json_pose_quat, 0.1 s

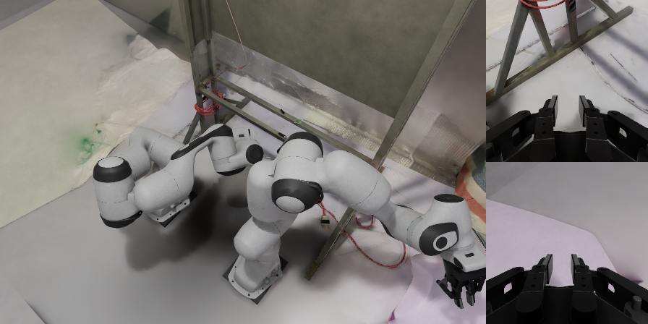R 174 -831 332, -29 -61 -74, -76 62 -20, 24. L 258 124 193, 32 62 -71, 81 -57 -14, 27. Camera -428 -495 1383, 45 36 -82, 63 -78 0
{"right": {"position": [0.174, -0.831, 0.332], "rotation": [0.273, 0.368, -0.857, 0.236], "gripper": 0.024}, "left": {"position": [0.258, 0.124, 0.193], "rotation": [0.227, -0.834, -0.401, -0.302], "gripper": 0.027}}

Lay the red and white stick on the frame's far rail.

{"right": {"position": [0.171, -0.844, 0.334], "rotation": [0.289, 0.368, -0.854, 0.229]}, "left": {"position": [0.263, 0.130, 0.189], "rotation": [0.229, -0.823, -0.415, -0.312]}}
